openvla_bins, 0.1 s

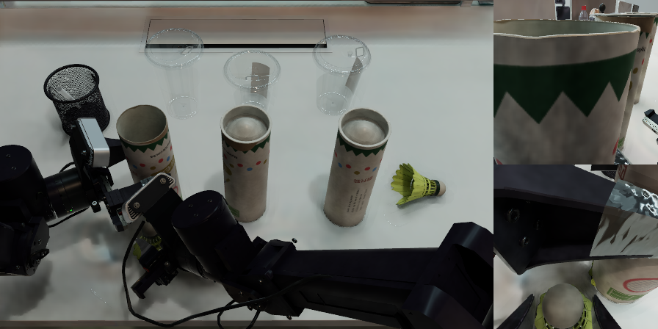R -134 97 734, -66 -11 74, 62 -63 47, 41. L -133 -5 730, 88 -35 30, 46 72 -52, 65. Camera 702, -1 -59 -81

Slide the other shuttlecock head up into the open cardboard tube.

128 128 128 128 128 128 120 128 128 128 128 128 128 71
